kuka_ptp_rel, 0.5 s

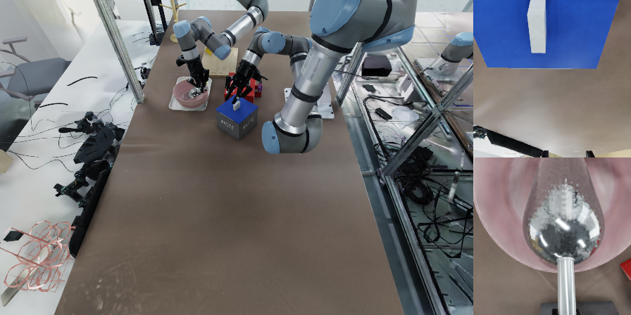R joints 43 -16 47 -82 135 99, 586 86 165, -22 19 -96, -65 -76 0, 17. L joints -23 -131 -120 -34 -67 51, 433 262 253, 45 59 -66, -80 61 0, 36. Camera 377 1125 1005, 2 -58 -81, -100 -3 0

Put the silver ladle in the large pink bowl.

R: PTP_REL {A1 -0.12, A2 0.06, A3 -1.56, A4 1.59, A5 -0.08, A6 0.13}
R: GRIP(0.3)
L: GRIP(36.5)
